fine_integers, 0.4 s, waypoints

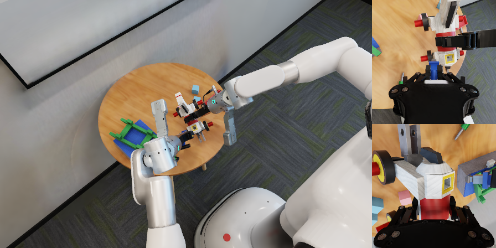R 492 25 136, 45 30 -84, 5 93 36, 40. L 450 100 154, 33 -59 -74, -48 -78 40, 11. Camera 134 358 932, 38 -33 -86, -64 -77 0
49161,2516,13645,1770,26462,4714,3996,45016,10042,15412,24544,-5185,6483,1079

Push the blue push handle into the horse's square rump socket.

49531,4999,12619,1963,25059,2347,31,44181,10368,15125,24507,-5288,6098,0
